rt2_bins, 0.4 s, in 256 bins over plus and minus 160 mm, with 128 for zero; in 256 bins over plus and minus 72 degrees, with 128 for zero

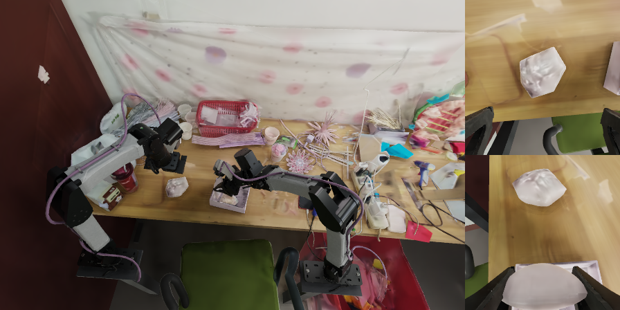R 281 28 117, 7 77 -63, 97 -20 -14, 45. L 292 207 195, 19 -7 -98, -10 -99 5, 89. Camera -184 -32 997, 57 1 -82, 6 -100 3

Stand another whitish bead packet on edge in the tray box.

0 127 126 103 128 128 128 255 128 128 128 128 128 128 0
